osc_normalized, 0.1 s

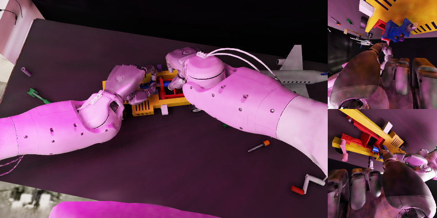R 532 26 122, -4 14 -99, -99 -12 2, 36, tips -50 -74 200, -47 -118 199, -26 -78 97, -6 -81 91, 13 -87 80. L 519 75 111, 39 -49 -78, 92 22 33, 5, tips -45 90 188, -45 102 187, -28 80 95, -8 83 91, 11 89 80. Camera 220 2 802, 30 5 -95, 16 -99 0

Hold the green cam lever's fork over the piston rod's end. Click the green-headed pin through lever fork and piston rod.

[-0.016, -0.151, 0.011, -0.028, -0.020, 0.041, 0.20, 0.000, 0.000, 0.000, 0.000, 0.000, 0.000, 0.000, 0.000, 0.000, 0.000, 0.000, 0.000, 0.000, 0.000, 0.000, -0.024, 0.151, 0.019, 0.074, 0.029, -0.016, 0.67, -0.006, -0.011, 0.006, -0.005, 0.014, 0.007, 0.000, 0.000, 0.000, 0.000, 0.000, 0.000, 0.000, 0.000, 0.000]
